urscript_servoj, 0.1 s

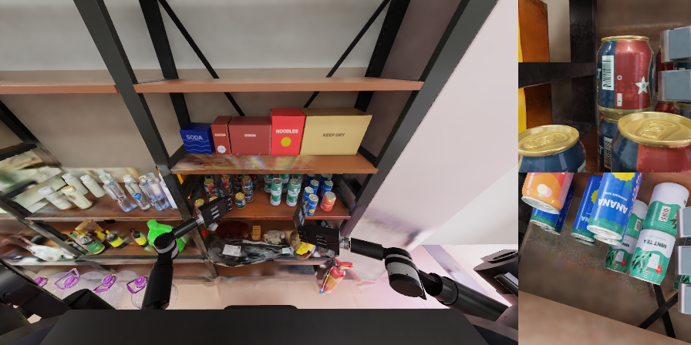R joints 96 -31 -119 -120 -128 -23 80, 478 -276 121, 89 -46 -1, -43 -83 -37, 73, tips -110 -56 137, -129 -137 140, -104 -157 138, -80 -175 130. L joints -82 -96 -129 98 -81 -65 -3, 611 274 91, 70 68 -23, 66 -50 56, 57, tips -109 57 137, -128 136 132, -93 143 136, -68 161 128. Torso joints 191. Base. Camera 37 1 720, 81 0 -58, 0 -100 -1
servoj([1.6686, -0.5452, -2.0756, -2.1029, -2.2311, -0.3940, 1.3894]) # right
rq_move(92) # right
set_thumb([-0.110, -0.056, 0.137]) # right
set_index([-0.129, -0.137, 0.140]) # right
set_middle([-0.104, -0.157, 0.138]) # right
set_ring([-0.080, -0.175, 0.130]) # right
servoj([-1.4349, -1.6719, -2.2584, 1.7138, -1.4144, -1.1411, -0.0560]) # left
rq_move(127) # left
set_thumb([-0.109, 0.057, 0.137]) # left
set_index([-0.128, 0.136, 0.132]) # left
set_middle([-0.093, 0.143, 0.136]) # left
set_ring([-0.068, 0.161, 0.128]) # left
set_torso([0.191])
set_base([0.000, 0.000, 0.0000])

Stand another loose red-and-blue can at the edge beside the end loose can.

rq_move(95) # right
set_thumb([-0.111, -0.056, 0.137]) # right
servoj([-1.4190, -1.7242, -2.2706, 1.7168, -1.4189, -1.0699, -0.0025]) # left
rq_move(130) # left
set_middle([-0.093, 0.144, 0.136]) # left
set_base([0.000, 0.000, 0.0003])
